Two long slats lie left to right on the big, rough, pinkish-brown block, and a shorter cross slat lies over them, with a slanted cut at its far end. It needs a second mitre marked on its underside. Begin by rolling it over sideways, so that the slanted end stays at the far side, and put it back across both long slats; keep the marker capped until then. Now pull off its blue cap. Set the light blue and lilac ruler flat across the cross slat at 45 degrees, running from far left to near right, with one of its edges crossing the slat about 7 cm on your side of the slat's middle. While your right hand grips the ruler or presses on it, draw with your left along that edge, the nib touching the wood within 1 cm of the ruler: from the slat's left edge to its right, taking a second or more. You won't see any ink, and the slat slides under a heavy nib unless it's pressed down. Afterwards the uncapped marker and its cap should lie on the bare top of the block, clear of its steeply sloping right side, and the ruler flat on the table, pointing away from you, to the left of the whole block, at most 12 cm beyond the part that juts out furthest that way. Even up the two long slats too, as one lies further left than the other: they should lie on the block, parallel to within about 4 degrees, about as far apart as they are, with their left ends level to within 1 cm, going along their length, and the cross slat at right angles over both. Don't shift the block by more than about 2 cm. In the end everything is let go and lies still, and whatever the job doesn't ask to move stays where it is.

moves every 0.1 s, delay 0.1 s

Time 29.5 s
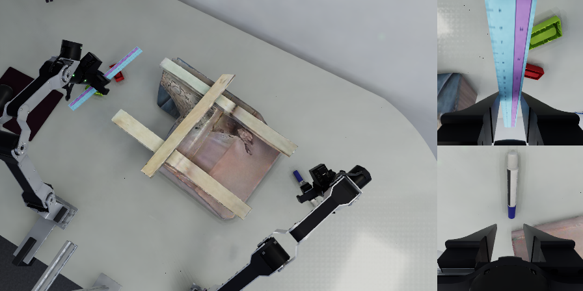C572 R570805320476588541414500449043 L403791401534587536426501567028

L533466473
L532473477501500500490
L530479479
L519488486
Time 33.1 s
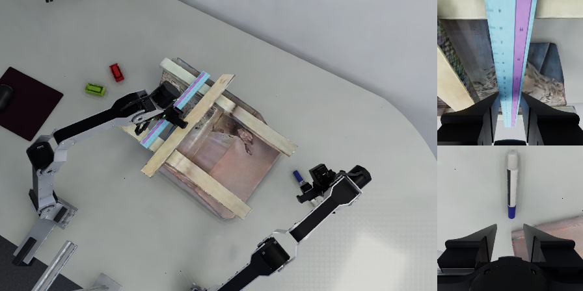C572 R570805320476588541414500449043 L463780370530587540420500560028

R492524515 L500500500500499500516
R488532518501500501500 L501501499500500500513
R487530515 L498486497
R491523509 L496471494
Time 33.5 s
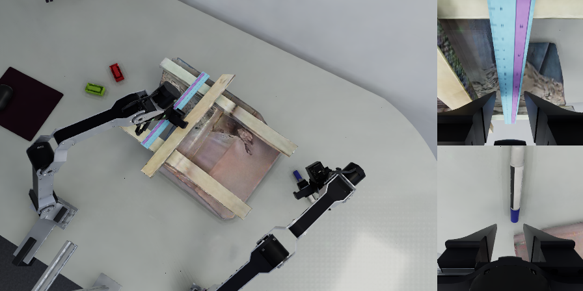C572 R568812325477588542414502450043 L463780370529587540419499559043

R495517506 L496463493
R496518506 L500469489507505497500
R495522507 L502482484513509497500
R494516505499500500460 L503492479516511498500
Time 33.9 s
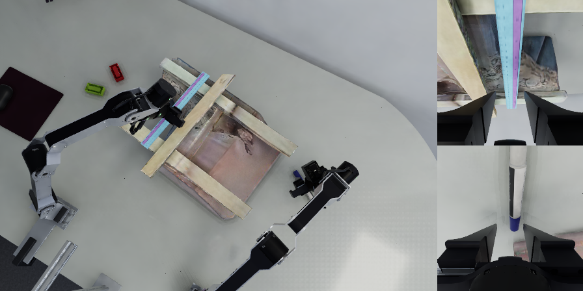C572 R567820327477587543414502450043 L463768367533582546423496563043

R495508502499500500460 L502494477516512499500
R498487501499500500471 L502495478515511499500
R499470501500500499483 L501495480514511499500
R500470502500500499483 L501496486510507499500
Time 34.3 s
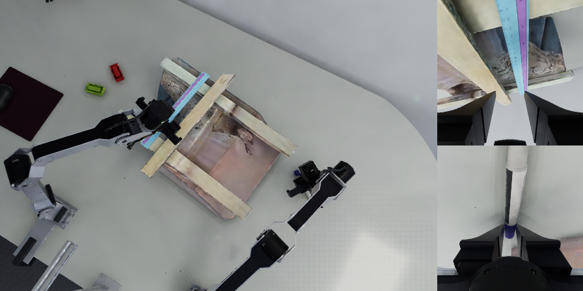C572 R565820327475588541414499450018 L465766359542571557434482572043

R493467501500501500483 L500497487509506499500
R483468497498502503490 L501496487510507499500
R478469496498502504490 L501496486510508499500
R476468496498502504490 L501495487510508499500
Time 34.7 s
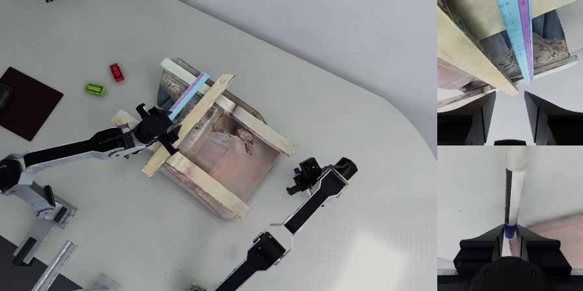C572 R561808326474588540412496452018 L466765355548563561440473575043

R473469494497503505490 L501495487511507498500
R471469493497503505490 L501495486511507498500
R471468494497503505490 L501497485511508499500
R471468493497503506490 L501496486511508499500
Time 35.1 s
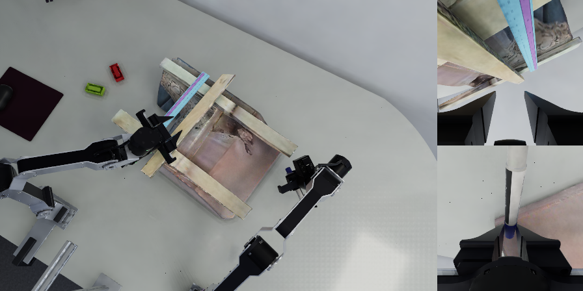C572 R553799323470587538411489456018 L467763351555554564447463576043

R471469494497503506490 L501496486510507499500
R472469493497503505490 L501496486510507499500
R471469493498502505490 L502496486511508498500
R471469493498502505490 L501496486511508498500
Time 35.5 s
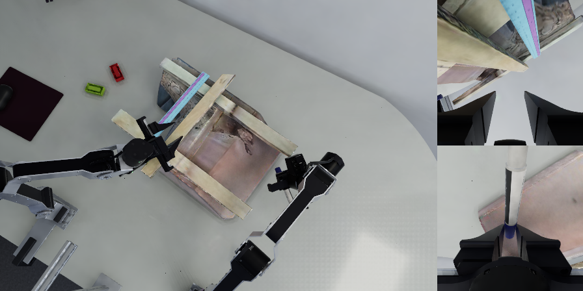C572 R543789320465586536410479462018 L468761346562543565455452575043

R471469493497503505490 L501497486510507499500
R471469493497503505490 L501496487510507499500
R471469493498503505490 L502496487510507499500
R471469494498503505490 L501496487510508498500
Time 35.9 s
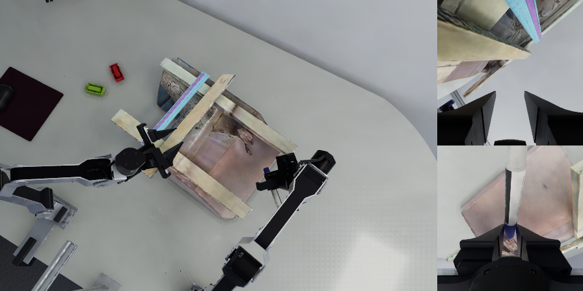C572 R532778317460585534410471467018 L469759341570533564462442572043

R469470495497503506490 L501496486511508499500
R469471495497502506490 L501496486511508499500
R468472498498502505490 L502496485510508498500
R467473500498503505490 L502497485510508498500
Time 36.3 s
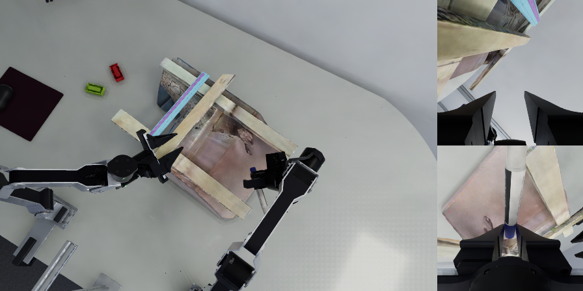C572 R520767315453583531412460474018 L470757336577521560469431565043

R465474502498503505490 L502497485510508499500
R465477504497503505490 L502497486510508499500
R464480506498502505490 L502496486510508499500
R463481507498502506490 L502496486510508499500
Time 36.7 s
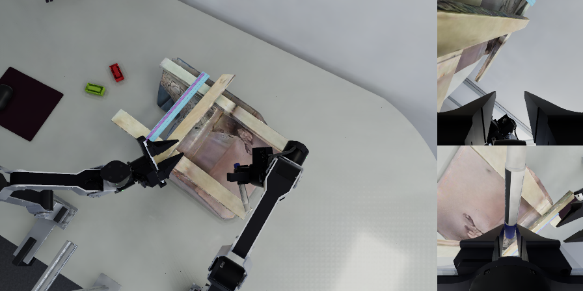C572 R507759316448580530414452481018 L471755331584512554475422557043

R463483509498502506490 L502496486510508498500
R463485511498502505490 L502496486510508498500
R463486511498502505490 L502497486510508499500
R463486512498502505490 L503497486511508499500
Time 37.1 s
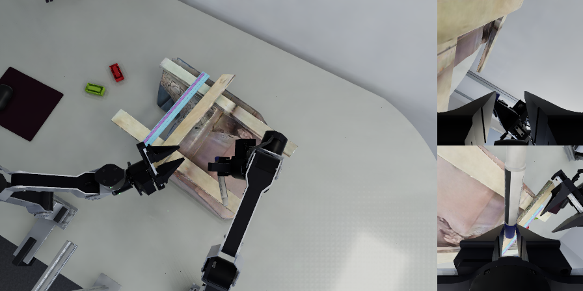C572 R493754320443577529418444489018 L472753325589503545479414547043

R463486513499502505490 L503497486511508499500
R465487513499501504490 L502498487509507499500
R476491508500500503490 L501500491506505500500
R489495504 L502498488509507499500
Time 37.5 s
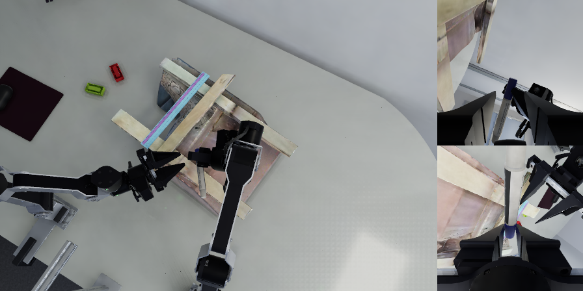C572 R482750323439574528421439492018 L473751321593497538481410538043

R497499501 L504496483513510499500
R500500501 L503497482514510499500
L503498485512509499500
L502498488509507499500
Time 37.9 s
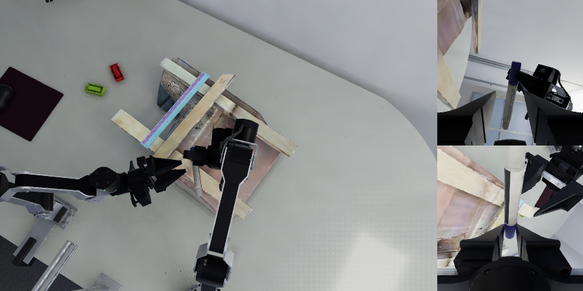C572 R480749323439574528422438491018 L475749314597489523484404522043

L501500494505504500500
L501499495504503500500
L502499494505504499500
L502498493506504499500
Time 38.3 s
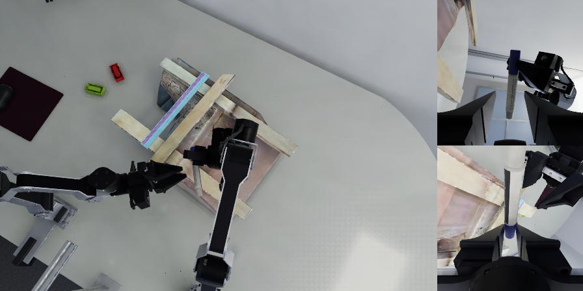C572 R480749323439574529422438491018 L475748311598488517485403517043

L502499494506504500500
L501498493506504500500
L501498496505503499500
hold
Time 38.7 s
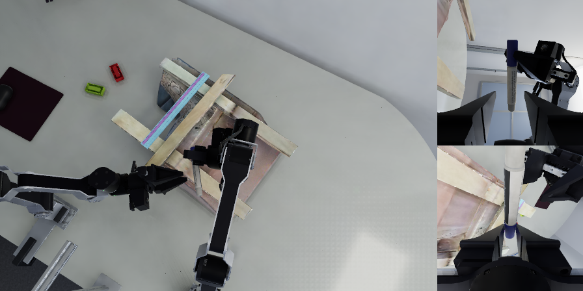C572 R480749323439574529422438491018 L476748308598486511485402510043

hold
hold
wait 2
L511499501
L522497502
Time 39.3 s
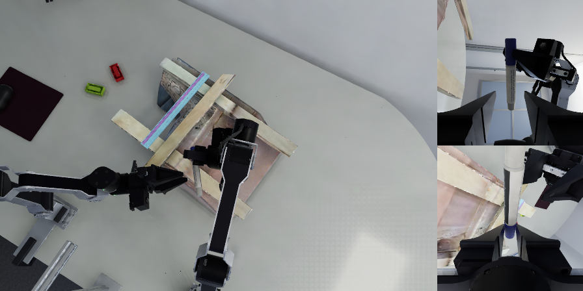C572 R480749323439574529422438491018 L476747308599486510485402509043

L528496502
L527497502
L521499501
L511501500499500501460
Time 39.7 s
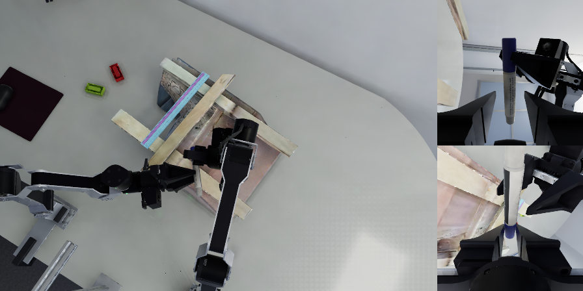C572 R480749323439574529422438491018 L485746310598485510484402509043

L504501500499500501460
L501501500500500501470
L501502500500500501486
L501501499500500501486
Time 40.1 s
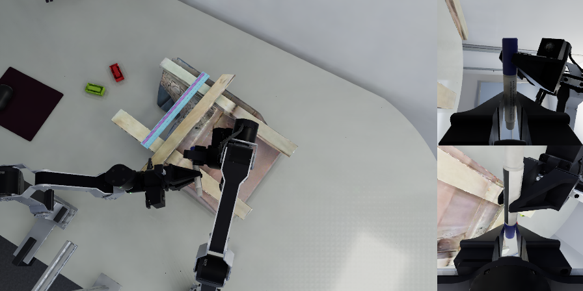C572 R480749323439574529422438491018 L487746310598485510484402509015

L501501499499500501486
R499500504 L501501495
R498501509 L501500491
R498501511 L502500487
